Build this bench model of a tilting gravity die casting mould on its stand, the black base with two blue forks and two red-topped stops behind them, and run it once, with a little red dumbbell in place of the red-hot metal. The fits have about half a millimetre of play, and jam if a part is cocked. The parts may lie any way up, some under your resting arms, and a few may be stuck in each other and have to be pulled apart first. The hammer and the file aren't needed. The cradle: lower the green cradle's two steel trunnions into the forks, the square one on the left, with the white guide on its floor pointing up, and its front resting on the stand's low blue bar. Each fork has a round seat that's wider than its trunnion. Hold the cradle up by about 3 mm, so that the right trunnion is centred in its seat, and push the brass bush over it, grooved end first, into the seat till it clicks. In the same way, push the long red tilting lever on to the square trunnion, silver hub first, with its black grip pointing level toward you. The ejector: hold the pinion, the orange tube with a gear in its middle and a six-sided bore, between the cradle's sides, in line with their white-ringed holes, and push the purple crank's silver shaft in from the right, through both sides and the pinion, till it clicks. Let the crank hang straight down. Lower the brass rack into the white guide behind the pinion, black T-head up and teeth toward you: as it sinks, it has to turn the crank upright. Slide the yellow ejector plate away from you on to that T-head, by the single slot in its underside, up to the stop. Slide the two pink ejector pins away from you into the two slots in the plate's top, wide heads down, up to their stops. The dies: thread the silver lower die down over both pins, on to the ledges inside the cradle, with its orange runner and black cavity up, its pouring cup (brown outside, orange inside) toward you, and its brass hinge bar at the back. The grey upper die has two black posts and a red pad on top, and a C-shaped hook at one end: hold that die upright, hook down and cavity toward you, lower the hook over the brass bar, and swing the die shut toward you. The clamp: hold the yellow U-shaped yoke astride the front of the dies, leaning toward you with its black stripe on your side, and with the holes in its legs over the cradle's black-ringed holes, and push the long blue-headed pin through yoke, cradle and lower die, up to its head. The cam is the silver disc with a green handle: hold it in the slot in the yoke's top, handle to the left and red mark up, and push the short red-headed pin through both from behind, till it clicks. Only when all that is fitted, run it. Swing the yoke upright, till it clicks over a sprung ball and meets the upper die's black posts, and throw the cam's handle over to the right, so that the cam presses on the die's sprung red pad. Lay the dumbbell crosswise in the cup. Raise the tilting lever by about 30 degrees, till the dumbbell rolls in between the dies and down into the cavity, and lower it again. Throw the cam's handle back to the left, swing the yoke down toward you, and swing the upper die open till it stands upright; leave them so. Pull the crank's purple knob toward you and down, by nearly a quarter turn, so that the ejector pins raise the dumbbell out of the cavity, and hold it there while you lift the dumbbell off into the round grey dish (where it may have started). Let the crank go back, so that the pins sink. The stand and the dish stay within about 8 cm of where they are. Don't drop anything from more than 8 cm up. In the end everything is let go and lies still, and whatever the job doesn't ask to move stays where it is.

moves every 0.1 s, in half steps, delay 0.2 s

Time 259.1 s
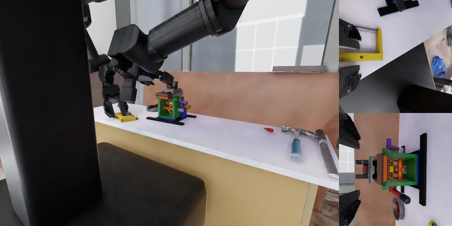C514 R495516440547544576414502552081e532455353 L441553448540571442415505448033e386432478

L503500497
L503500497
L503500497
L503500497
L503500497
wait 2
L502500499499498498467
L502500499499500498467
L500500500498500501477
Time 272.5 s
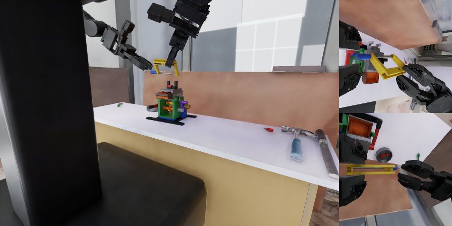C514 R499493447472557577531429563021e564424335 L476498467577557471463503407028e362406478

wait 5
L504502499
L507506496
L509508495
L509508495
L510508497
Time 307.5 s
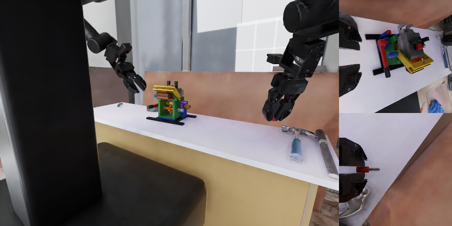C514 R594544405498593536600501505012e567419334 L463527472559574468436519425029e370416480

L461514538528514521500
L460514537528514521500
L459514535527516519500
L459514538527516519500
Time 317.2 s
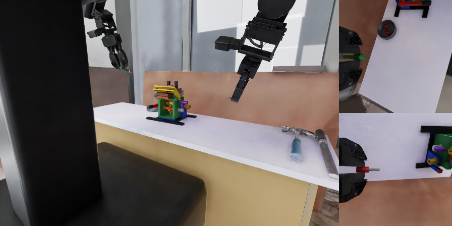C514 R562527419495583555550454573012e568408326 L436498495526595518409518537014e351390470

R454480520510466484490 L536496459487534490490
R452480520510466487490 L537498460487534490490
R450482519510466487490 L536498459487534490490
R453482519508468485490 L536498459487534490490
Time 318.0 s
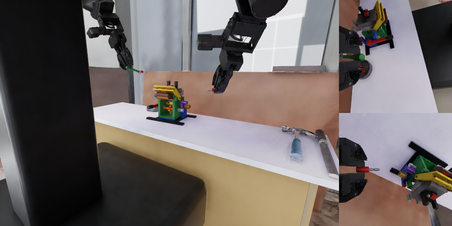C514 R545519427485578561497438578012e568409326 L450498475539590480441542569014e359395478

R452484520510466487490 L537498458487534490490e542538525
R454484520508466485490 L537498458487534490490e546542524
R454484520508466485490 L536500453485532492490
R454484523510466484490 L536500453485532492490
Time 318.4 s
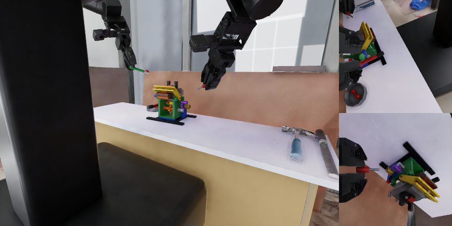C514 R535516430479576562471435570012e568410328 L457498465538584461463553576014e368401484

R453486522510466484490 L538498455487534490490
R452486520510466487490 L536500456487534490490
R454486520508466485490 L535500455487534490490
R456486522510468484490 L534506453487534490490
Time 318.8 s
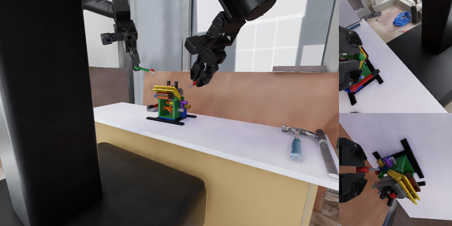C514 R526513434472574561447435555012e568413331 L465498455531576443486563576014e380408489

R453486522510466484490 L535510452485534492490
R453488519508466485490 L532522452485534492490
R456488522508466485490 L534532453485532492490
R462490520508470485490 L521554469490520495490
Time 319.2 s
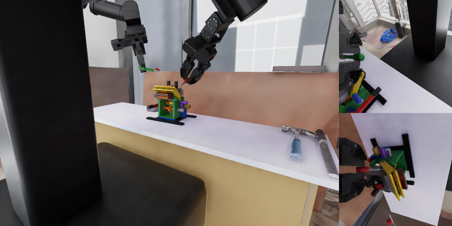C514 R517511438466574558428440535012e568416335 L472499445520567428509572569014e393414492

R467492517508476488490 L508568488497508497490
R473494512506480492490 L496566493
R482496510503486495490 L499544493498502501490
R476496512504484492490 L500520494
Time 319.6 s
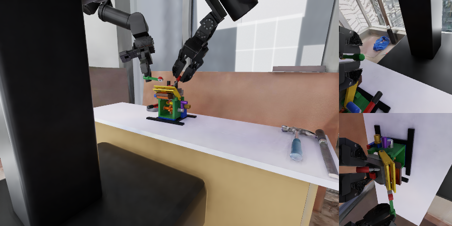C514 R509509442462575555417446516013e568420340 L476510440513562423520574564015e404420491

R472496513505478488490 L502506499
R472494513507478489490
R485496510503488495490e495514510
R487498506503490497490e494512508
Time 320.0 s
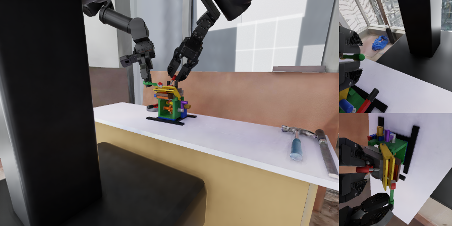C514 R504508444460576552413452503013e568422344 L476514440512562423520575563015e406422490

R488498508503490495490
R487498506503490495490
R488496508503490495490
R487498506502492496490
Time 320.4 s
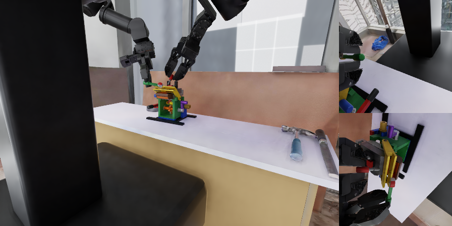C514 R501508445459576551411455495013e568424346 L476514440512562423520575563015e406422490

R488498508502492496490
R488498505502492496490
R492498506503494497490
R497500503
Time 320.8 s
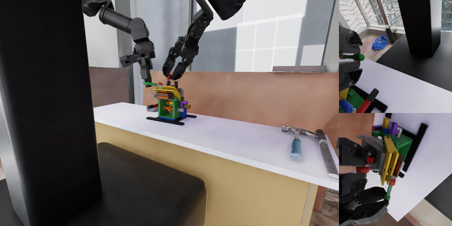C514 R499508446458576549410457490013e567425349 L476514440512562422520575563015e406422490

hold
hold
hold
L503502503
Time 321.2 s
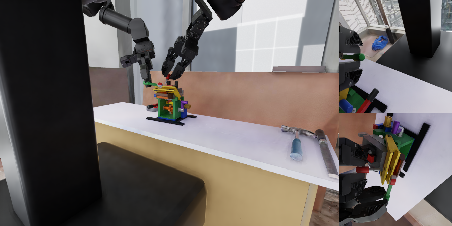C514 R498508446458576549410458487013e567425349 L476514439512562422520575563015e406422490

L505504506
L504504505
L505504506
L506504508
L505502506
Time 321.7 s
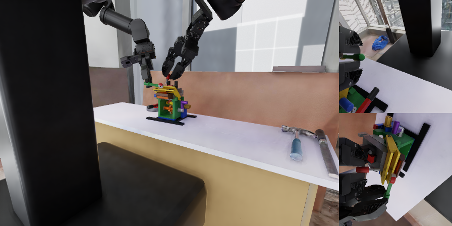C514 R498508446458576549410458487013e567425349 L476514440512562422520575563015e407422490

L505504506
L505506509
L504504507
L502498506
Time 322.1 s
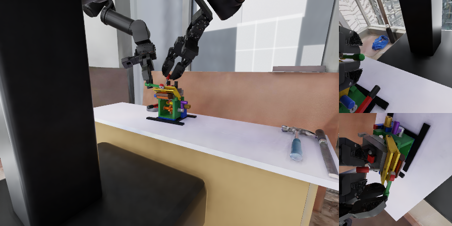C514 R498508446458576549410458487013e567425349 L477515441512562422520575563015e408423490

L505494506
L504498505506500495490
L503502503513500491490
L500502503518500490490
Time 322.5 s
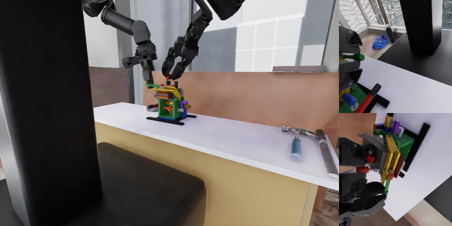C514 R498508446458576549410458487013e567425349 L478516442513562423521574564015e408422490

L500502503519500489490
L498504501518500487490
L500504500518500487490
L501504504512500492490
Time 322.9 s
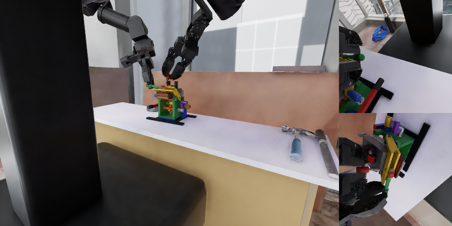C514 R498508446458576549410458487013e567425349 L478517443517571432526564573015e403421490

L502502506
L504504507
L505506509
L505506509
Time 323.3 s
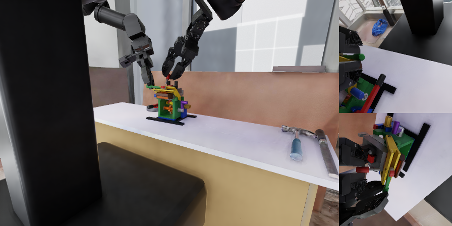C514 R498508446458576549410458487013e567425349 L478518443521574436529557577015e400421490

L504504507
L501502504
hold
hold
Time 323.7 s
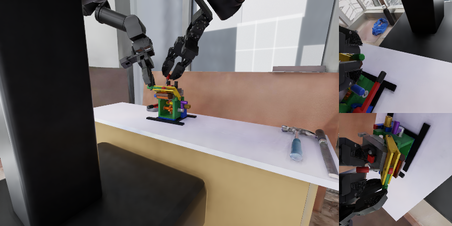C514 R498508446458576549410458487013e567425349 L479518445521574436529557577015e401421490

hold
L500500503
L501502504503500500490
hold
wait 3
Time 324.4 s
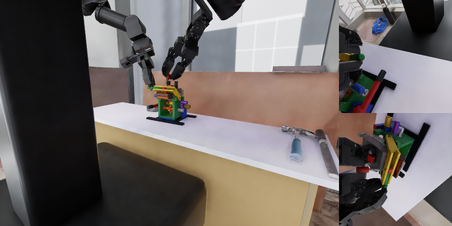C514 R498508446458576549410458487013e567425349 L479519445521575437529557577015e401421490

L499498498500500497490
L499498496
hold
hold
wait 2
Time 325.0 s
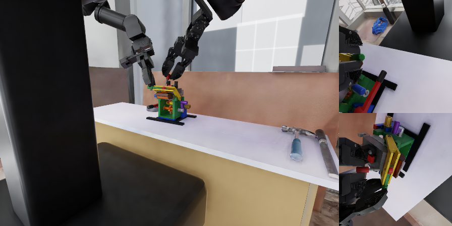C514 R498508446458576549410458487013e567425350 L479519445521575437530556577015e400421490

R500500503499496498490
R498502504497492497490
R498504501
R497508497
R496510493
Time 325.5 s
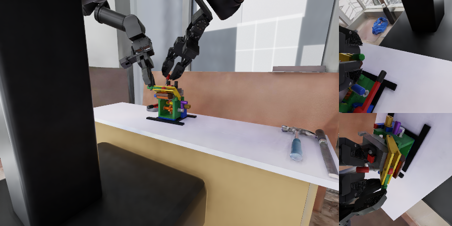C514 R498508447457577547410459485013e567426351 L479519445522575437530556577015e400421490

R494512492
R495508494
R497502497
hold
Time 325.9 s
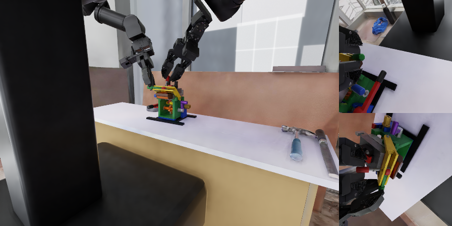C514 R497510446457577547410460484013e567426351 L479519445522575437530556577015e400421490

hold
R497504497
R496508493501504502490
R495512491
R495512488
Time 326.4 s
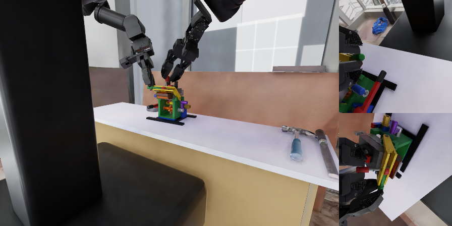C514 R497510446457577547410459485013e567426351 L479519445522575437530556577015e400421490

R498512491
R500500500
R500500500500500500490
hold
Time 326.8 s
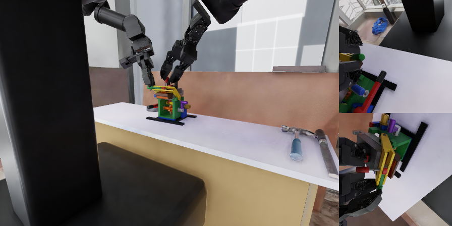C514 R496511445457576548410459485013e566427350 L479519445522575437530556577015e400421490

hold
hold
hold
hold
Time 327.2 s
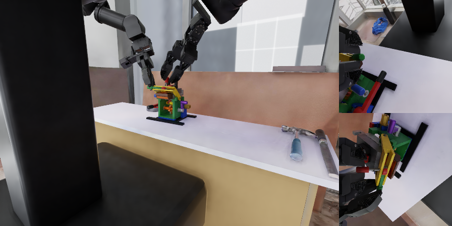C514 R497511445457576549410459485013e566427349 L479519445522575437530556577015e400421490

hold
R500498497503504500490
R500498494507508499490
R498504491504506499490
R497510490
R496510493
R500500500
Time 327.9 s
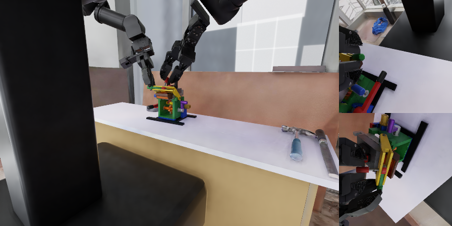C514 R496511445459575553409460487013e566427347 L479519445522575437530556577015e400421490

R500500500500500500490
hold
hold
hold
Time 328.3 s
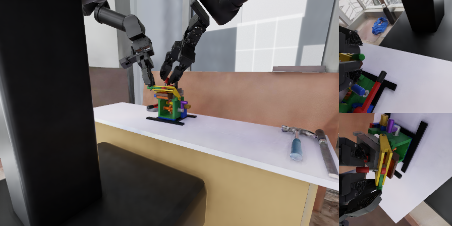C514 R496511445460574553409460487013e566427347 L479519445522575437530556577015e400421490

hold
R501498502
R500498503
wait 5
L498500501503498497490
L497502503
hold
hold
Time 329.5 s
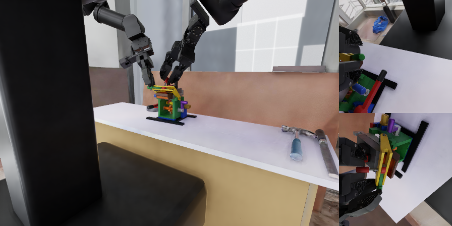C514 R496511445459574553409460487013e566427347 L479519445523575439530555578015e399421490

hold
hold
L497498500500502503490
L497498500
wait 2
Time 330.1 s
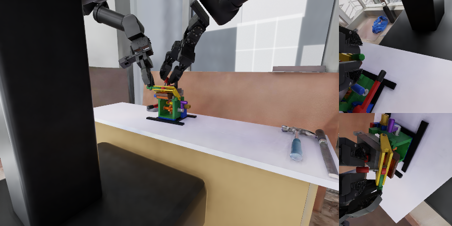C514 R496511445459574553409460487013e566427347 L479519445522576438530555578015e399421490

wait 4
R499504498
R497510497
R496512495
R500500500
R500500500
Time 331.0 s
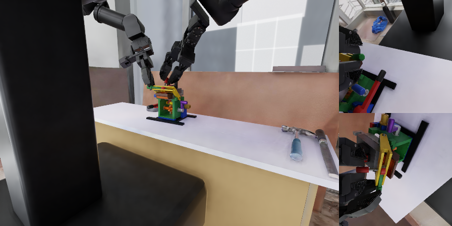C514 R496512445459574553409460487013e566427347 L479519445522576438530555578015e399421490

hold
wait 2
R497506497
R498508494498502501490
R500500500500500500490
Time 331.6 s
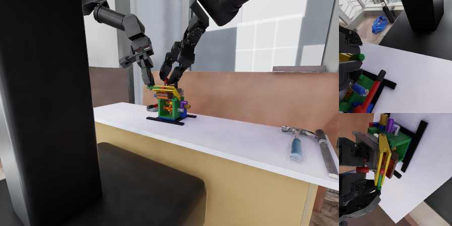C514 R496512445460574553409460487013e565427347 L479519445522576438530555578015e399421490

R500500500
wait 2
R500498500498502501490
R502498499
hold
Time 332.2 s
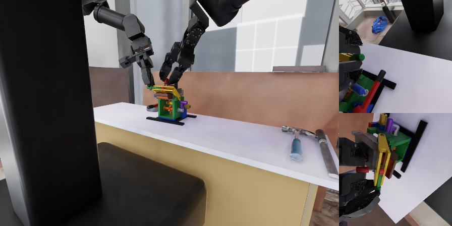C514 R496512444460574553409460487013e565428347 L479519445522576438530555578015e399421490

hold
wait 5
R500500500500500503490
R499500498
R499504496
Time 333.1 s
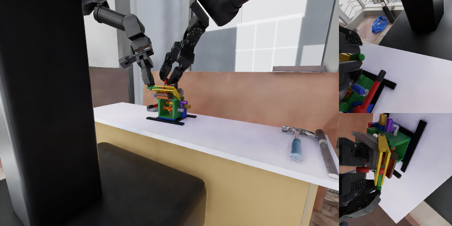C514 R496512444459574553410459488013e565427346 L479519445522576438530555578015e399421490

R498508494
R498508494
R498506494
R497504497
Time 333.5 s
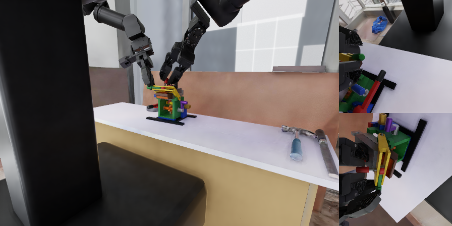C514 R496512444459574554410458488013e565427346 L479519445522576438530555578015e399421490

R497504497
R497504497
R497504497
R497504497
R497504497
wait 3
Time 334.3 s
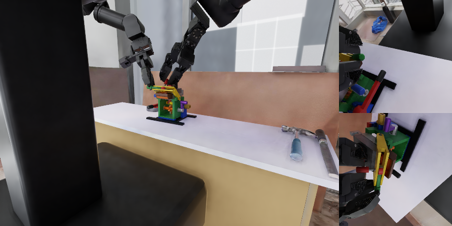C514 R496513444459574553410458488013e565427346 L479519445522576438530555578015e399421490

hold
R499504496
R498508494
R496510493
R495510494
R495512494
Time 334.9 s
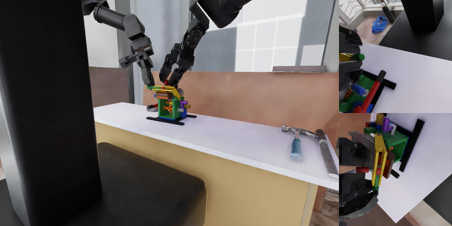C514 R496514443459574553410459488013e565428346 L479519445522576438530555578015e399421490

R496512493503500500490
R498508494
R500500500
R500500500
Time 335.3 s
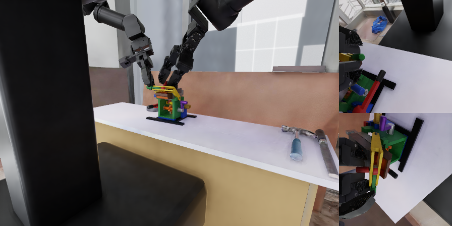C514 R495515443459573555410459487013e564428345 L479519445522576438530555578015e399421490

hold
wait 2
R500500500500500500515 L500500500498500501515
R500500500500500500515 L500500500498500501515
R500500500500500500512 L500500500500500500512
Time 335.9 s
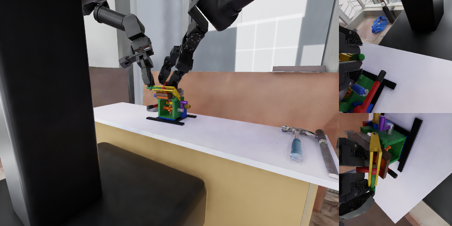C514 R495515442459573554410459488013e564429345 L479519445522576438530555578015e399421490

R501500502502500499505 L498500501500500500505
hold
hold
R503498503 L498500504
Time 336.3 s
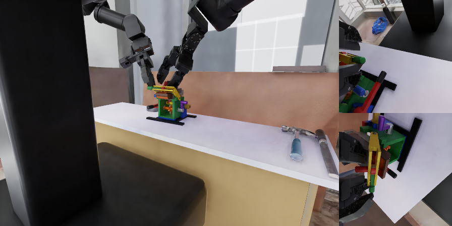C514 R494516442459573554410459487025e564429345 L479518445522575438530556577028e400421490

R503498503 L498500504
R520464478 L491476523
R539430451 L484452543503498500500
R537436458496504511500 L486440551
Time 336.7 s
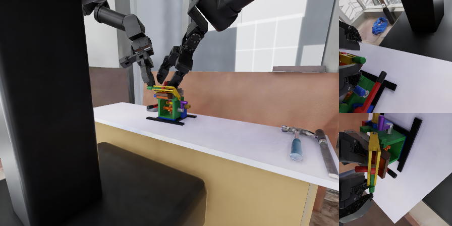C514 R495515441459573554410459487025e565427344 L478517445521575437530556577028e399420490

R522456476494508524500 L489438546
R521480490496508514500 L493458529
R519502494493510516500 L497484515
R510510494491514529500 L498498501
